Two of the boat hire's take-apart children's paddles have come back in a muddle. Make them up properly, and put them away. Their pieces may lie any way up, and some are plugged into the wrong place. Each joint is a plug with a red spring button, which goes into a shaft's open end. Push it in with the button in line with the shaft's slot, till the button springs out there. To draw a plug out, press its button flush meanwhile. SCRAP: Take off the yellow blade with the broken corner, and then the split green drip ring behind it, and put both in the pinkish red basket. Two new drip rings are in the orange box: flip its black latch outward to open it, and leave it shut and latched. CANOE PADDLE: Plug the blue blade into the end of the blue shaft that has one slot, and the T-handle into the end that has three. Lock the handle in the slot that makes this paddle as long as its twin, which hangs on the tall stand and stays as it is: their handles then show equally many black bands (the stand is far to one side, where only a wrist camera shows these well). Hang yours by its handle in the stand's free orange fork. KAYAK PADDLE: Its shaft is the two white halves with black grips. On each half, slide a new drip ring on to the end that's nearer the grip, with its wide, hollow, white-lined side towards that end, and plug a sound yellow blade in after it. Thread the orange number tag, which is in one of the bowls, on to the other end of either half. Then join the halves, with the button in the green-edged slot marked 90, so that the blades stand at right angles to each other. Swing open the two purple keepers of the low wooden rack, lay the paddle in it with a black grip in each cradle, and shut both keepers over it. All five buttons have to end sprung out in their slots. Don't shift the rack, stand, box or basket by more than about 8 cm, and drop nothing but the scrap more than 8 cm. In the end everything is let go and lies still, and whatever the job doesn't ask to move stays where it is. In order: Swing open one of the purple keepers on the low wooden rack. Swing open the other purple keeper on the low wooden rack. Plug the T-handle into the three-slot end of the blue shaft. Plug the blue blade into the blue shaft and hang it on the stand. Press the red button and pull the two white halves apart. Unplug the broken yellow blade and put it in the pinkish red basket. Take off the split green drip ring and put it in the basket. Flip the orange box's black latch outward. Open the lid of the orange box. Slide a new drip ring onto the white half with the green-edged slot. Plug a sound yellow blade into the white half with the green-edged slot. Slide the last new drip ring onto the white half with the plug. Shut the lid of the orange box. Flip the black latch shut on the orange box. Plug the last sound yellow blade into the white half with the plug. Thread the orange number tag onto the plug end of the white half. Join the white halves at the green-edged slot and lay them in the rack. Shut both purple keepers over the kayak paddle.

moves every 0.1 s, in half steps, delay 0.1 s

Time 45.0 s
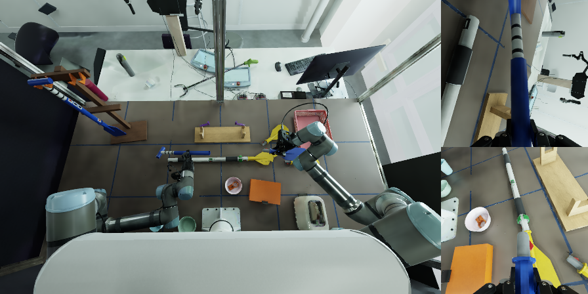C572 R578764329456589487520523595027 L446770331491549587473415545029

R261444496475488486490
R263444498475486486490
R268446498475486486490
R280450497477488486490
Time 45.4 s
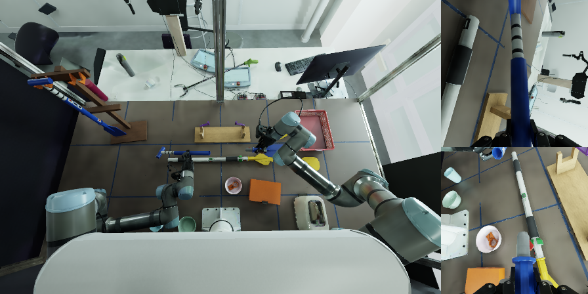C572 R547756329463589475516533593027 L446770331491549587473415545029

R291454497478488488490
R310468496483492490490
R325480496485492491490
R347496496491494493490
